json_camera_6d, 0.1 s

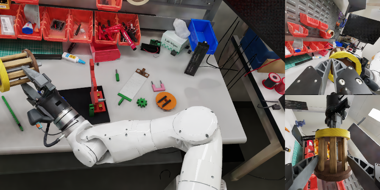R -344 -58 712, -70 -71 -5, 49 -43 -76, 70. L -435 -90 666, 69 -34 64, 72 42 -55, 0. Camera 858, 18 -58 -79
{"right": {"position": [-0.344, -0.058, 0.712], "rotation": [-0.521, 0.552, -0.652, 0.491, -0.431, -0.757], "gripper": 0.070}, "left": {"position": [-0.435, -0.090, 0.666], "rotation": [0.081, -0.843, -0.532, 0.722, 0.418, -0.552], "gripper": 0.000}}

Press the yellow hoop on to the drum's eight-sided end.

{"right": {"position": [-0.345, -0.057, 0.711], "rotation": [-0.513, 0.556, -0.654, 0.494, -0.432, -0.755], "gripper": 0.029}, "left": {"position": [-0.430, -0.089, 0.668], "rotation": [0.081, -0.845, -0.529, 0.712, 0.421, -0.562], "gripper": 0.000}}
